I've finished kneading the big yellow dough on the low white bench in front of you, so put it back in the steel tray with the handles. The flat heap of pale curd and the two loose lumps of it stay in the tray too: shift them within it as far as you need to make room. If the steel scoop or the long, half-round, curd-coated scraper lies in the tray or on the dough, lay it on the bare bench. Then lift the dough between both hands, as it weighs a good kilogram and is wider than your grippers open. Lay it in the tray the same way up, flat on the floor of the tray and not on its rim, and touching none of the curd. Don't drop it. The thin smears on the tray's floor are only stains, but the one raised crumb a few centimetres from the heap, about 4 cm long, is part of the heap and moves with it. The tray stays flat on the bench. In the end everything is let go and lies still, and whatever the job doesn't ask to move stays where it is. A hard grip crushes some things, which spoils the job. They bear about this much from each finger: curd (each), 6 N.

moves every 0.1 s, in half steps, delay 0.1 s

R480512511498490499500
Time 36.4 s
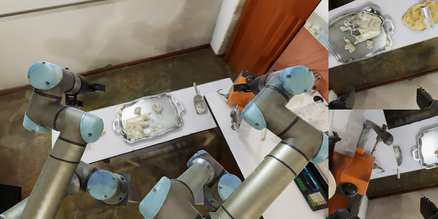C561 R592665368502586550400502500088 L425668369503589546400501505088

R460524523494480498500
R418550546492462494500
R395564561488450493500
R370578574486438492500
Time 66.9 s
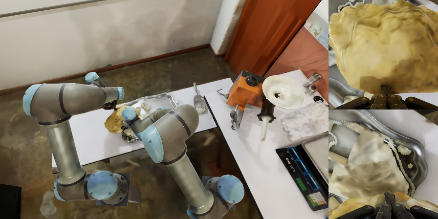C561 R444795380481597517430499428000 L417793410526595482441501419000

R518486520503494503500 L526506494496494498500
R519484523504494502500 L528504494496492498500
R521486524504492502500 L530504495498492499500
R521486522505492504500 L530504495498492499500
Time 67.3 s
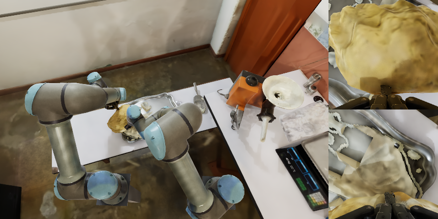C561 R449795382481597516433500425000 L421793410526595483445501417000

R521486524505492504500 L532504496498492499500
R521484524505492504500 L532504496496492498500
R521484524503492503500 L529502497496492498500
R518484520503492503500 L528502496497494497500
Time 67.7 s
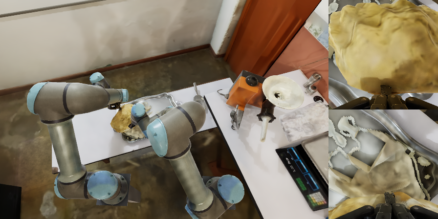C561 R454795384480597516437499422000 L425793411527595484449500414000

R517484522503492503500 L528504496497494497500
R518486520505492504500 L528504496499494497500
R521486522503492503500 L532504496498492499500
R519486521503492503500 L530504495498492499500
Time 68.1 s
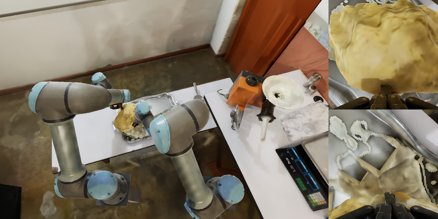C561 R459795386479597515441499419000 L429793412528595486453501412000

R521486524504492502500 L532502496496492498500
R521486522505492504500 L532502496497492497500
R521486522505492504500 L534502497497492497500
R514486519503492503500 L528502496499494497500
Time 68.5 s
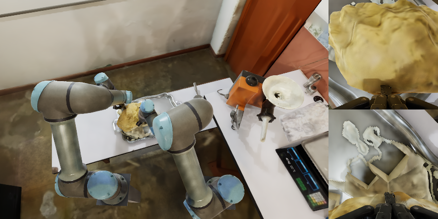C561 R465795388478597514445499416000 L433793412529595487458501409000

R513488521504492502500 L528502496498494499500
R516488519503492503500 L529502497498494499500
R521486524503492503500 L533502498496492498500
R519486521503492503500 L531502498497494497500
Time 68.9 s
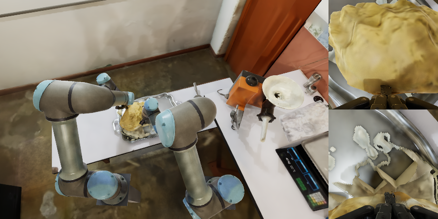C561 R470795390477597512449499414000 L437793413529595489462501407000

R521486522503492503500 L532502496497492497500
R522488520503490503500 L534504497499492497500
R521488522503490503500 L534504497498492499500
R512488518503492503500 L528504496
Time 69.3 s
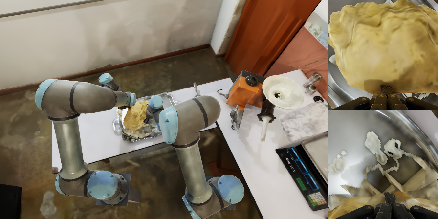C561 R475794393477597511454499411000 L441793414530595490467501406000

R512488518503494503500 L528504496496496498500
R515488517503492503500 L528504496498494499500
R522488520504492502500 L534504497498492499500
R520490519503490503500 L534504497499492497500
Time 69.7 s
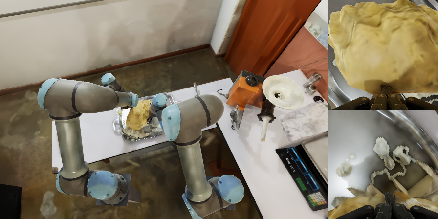C561 R480794395476597510458499409000 L445793414530595492471501404000

R519490521503492503500 L533502498499492497500
R519490521503490503500 L533502498497492497500
R520490519501492503500 L536504497496492498500
R513488516503492503500 L529504497496494498500
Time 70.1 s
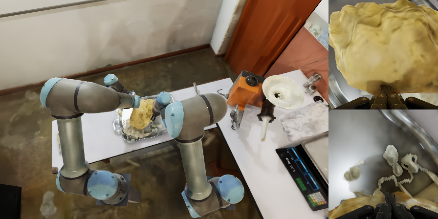C561 R485794397475597509463499407000 L449793415531595493477500403000

R513488516503494503500 L529504497499494497500
R515488517503492503500 L528504496499494497500
R519490521503490503500 L534504497499494497500
R520490519501490503500 L536502497498494499500
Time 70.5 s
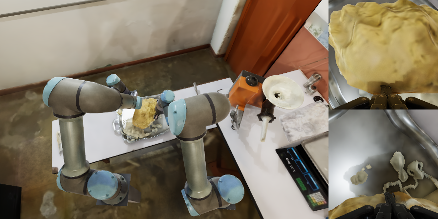C561 R490794399475596508467499406000 L453793415531595495481501402000

R519490521504490502500 L535502499498492499500
R520490519502492501500 L535502499498492499500
R519490521503490503500 L535502499499492497500
R511490515501494503500 L527504498
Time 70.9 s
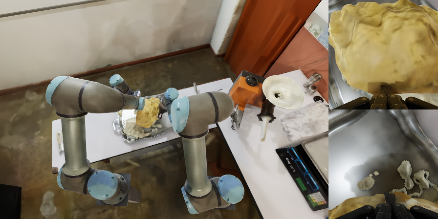C561 R496794402475597506472499404000 L458793416531595496486500401000

R510490517503492503500 L527504498499496497500
R512490518503492503500 L529502499498494499500
R521490522503490503500 L537500500499492497500
R518490520501490503500 L537502500498492499500
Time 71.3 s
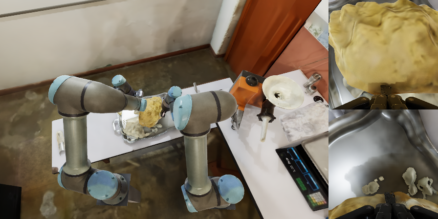C561 R500794404474596505476499403000 L462793416532595497491500400000

R518490518501490503500 L537502500499494497500
R520492519503490503500 L537502500499492497500
R519490521503492503500 L537500500501492498500
R511492515504494502500 L529502499
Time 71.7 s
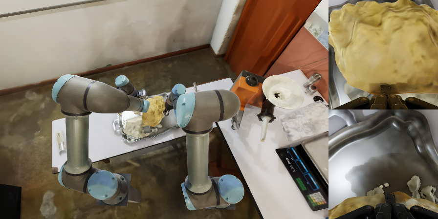C561 R505794407473596504482499402000 L467793417532595499497500400000

R509494515502494501500 L527504498498496499500
R511496515501492503500 L530504500499496497500
R520498519501490503500 L539506501499494497500
R518500518501490503500 L539506501501494498500
